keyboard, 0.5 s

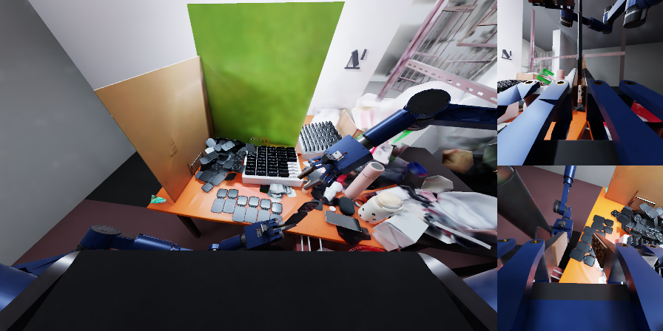R 186 373 276, -68 72 -14, -19 1 98, 37. L 157 524 194, 91 -38 18, 17 -6 -98, 3. Base. Camera 682, 0 73 68, 100 0 0

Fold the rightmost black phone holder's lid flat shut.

R> f11 s22 L> r6 w1 i3 x3
